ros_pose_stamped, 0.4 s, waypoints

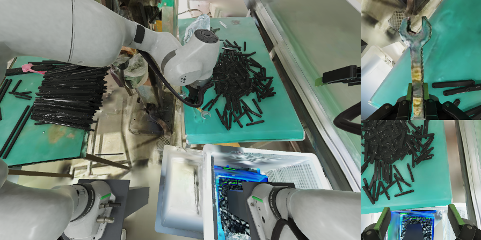R 346 -447 375, 45 -3 -89, 0 -100 3, 91. L 429 -60 121, 0 0 -100, 68 -74 0, 19. Camera 67 6 690, 43 0 -90, 1 -100 0
right_pose: {position: {x: 0.3461, y: -0.4470, z: 0.3751}, orientation: {x: 0.973, y: 0.003, z: 0.229, w: 0.014}}
right_gripper: {position: 0.0907}
left_pose: {position: {x: 0.4288, y: -0.0598, z: 0.1207}, orientation: {x: -0.932, y: -0.362, z: -0.002, w: 0.002}}
left_gripper: {position: 0.0188}

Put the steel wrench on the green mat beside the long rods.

left_pose: {position: {x: 0.4059, y: 0.0789, z: 0.1302}, orientation: {x: -0.931, y: -0.364, z: 0.001, w: 0.000}}
left_gripper: {position: 0.0000}
